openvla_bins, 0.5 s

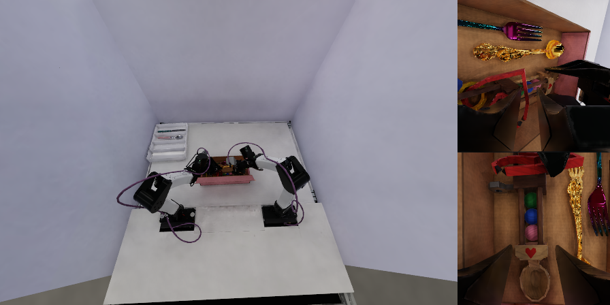R 35 137 998, -73 40 55, -6 -84 54, 57. L -62 106 980, 55 -16 82, 67 -49 -55, 20. Camera 957, 1 -54 -84

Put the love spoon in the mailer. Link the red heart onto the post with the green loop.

128 128 128 128 127 128 155 129 129 127 128 128 128 57
